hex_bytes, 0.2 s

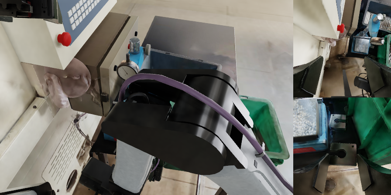R 26 576 325, 34 29 90, 94 -2 -35, 57. L -192 190 369, 7 58 81, 100 -2 -7, 87. Camera 617, 2 73 68, 100 -3 0

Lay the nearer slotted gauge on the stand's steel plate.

A3A7378098BF81586BCF5800800800800800800000
